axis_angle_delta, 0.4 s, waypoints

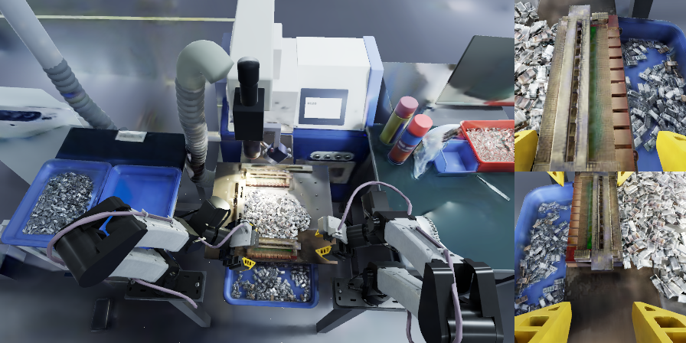R 120 -142 58, 3 79 -62, 100 -3 1, 40. L 109 48 24, -2 -80 -60, -100 4 -2, 78. Camera -187 22 871, 55 2 -83, 4 -100 0

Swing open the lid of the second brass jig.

right position: -0.4 0.2 -0.4; rotation: -0.29 0.21 0.93 1.6; gripper: 4.2
left position: -0.4 4.0 2.0; rotation: 0.89 0.41 0.21 3.6; gripper: 7.8
